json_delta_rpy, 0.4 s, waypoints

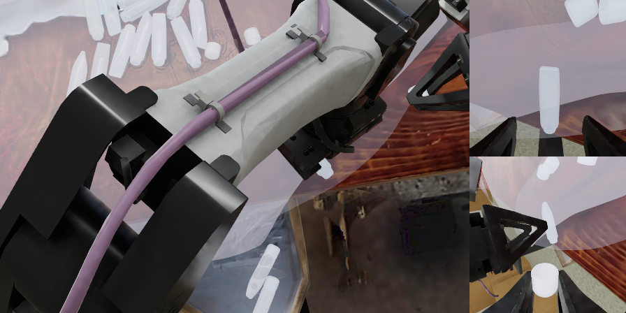R 266 -200 89, -6 83 -55, 2 -55 -83, 17. L 251 -88 44, -1 0 -100, 47 -88 -1, 48. Camera 44 36 689, 31 -5 -95, -17 -98 0

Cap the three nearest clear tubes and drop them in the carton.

{"right": {"position": {"x": 0.3, "y": -0.4, "z": 0.7}, "rotation": {"roll": -0.1, "pitch": -0.4, "yaw": -0.1}, "grip": 0.00}, "left": {"position": {"x": 0.1, "y": -0.6, "z": -31.3}, "rotation": {"roll": -0.3, "pitch": -0.2, "yaw": -0.6}}}
